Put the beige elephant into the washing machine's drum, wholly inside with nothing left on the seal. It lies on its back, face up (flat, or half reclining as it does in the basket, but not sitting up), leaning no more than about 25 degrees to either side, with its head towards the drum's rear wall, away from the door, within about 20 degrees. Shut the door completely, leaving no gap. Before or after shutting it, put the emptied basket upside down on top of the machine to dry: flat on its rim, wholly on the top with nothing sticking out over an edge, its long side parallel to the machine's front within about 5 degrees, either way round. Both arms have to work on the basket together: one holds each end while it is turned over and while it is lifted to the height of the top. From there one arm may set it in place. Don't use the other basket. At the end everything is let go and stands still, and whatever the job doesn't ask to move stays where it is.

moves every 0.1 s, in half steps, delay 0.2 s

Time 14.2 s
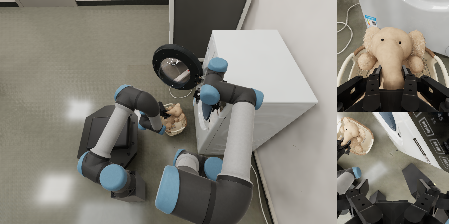C558 R549692375499600496580498440085 L500815440566569530541500409033

L504440504
L504440504
L504440504
L504440504
L504446504
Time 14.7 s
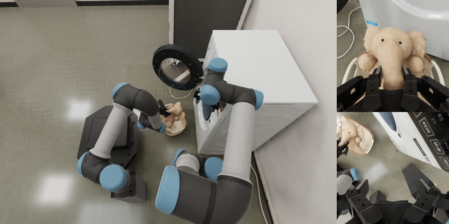C558 R549692375499600496580498440085 L500807440566569530541500409033

L504458504
L502470504
L502478502
L502484502
L502488502
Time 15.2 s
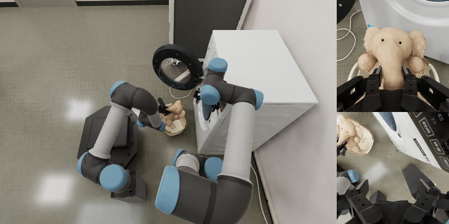C558 R549692375499600496580498440085 L500802440566569530541500409033

L504490504
L504490504
L504492502
L502496502
hold
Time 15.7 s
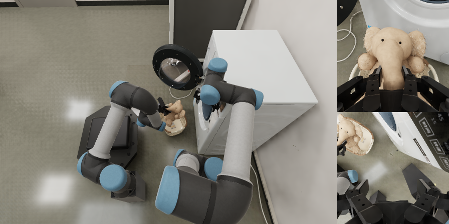C558 R549692375499600496580498440085 L500801441566568530542500409033

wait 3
L508492501500502498490
L516482501500504496490
L522472501500506494490
L528464504502508494490
L530460504503510492490
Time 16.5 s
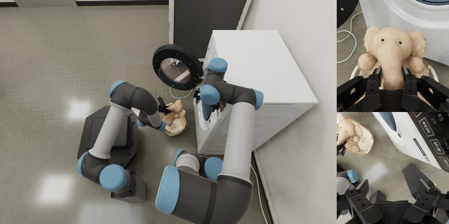C558 R549692375499600496580498440085 L501799441567568530541500409033

L530458506503510492490
L532458506503512492490
L530460506503512492490
L532460504505512492490
L532458504505510492490
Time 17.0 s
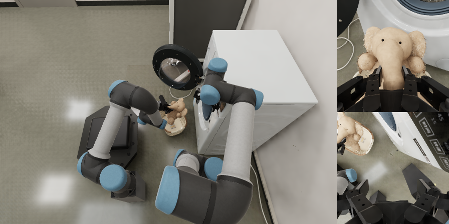C558 R549692375499600496580498440085 L505794441571565527536499407033

L532458504505510492490
L532458504503510492490
L532458504503510492490
L534458504503510492490
L534456504503510492490
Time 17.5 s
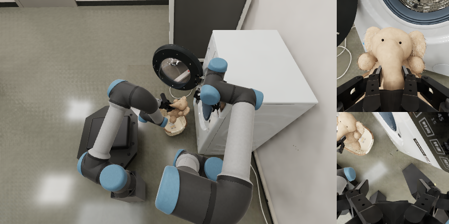C558 R549692375499600496580498440085 L509788442575562525532500405033

L532458504503510492490
L534460504503510492490
L534460504503510492490
L536460502503512492490
L536460502503512490490
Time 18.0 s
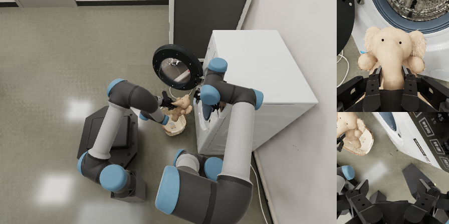C558 R549692375499600496580498440085 L514782443578558522527499404033

L536460502503512490490
L536460502503510490490
L538460503503510492490
L536462502503510492490
L538464503503510492490
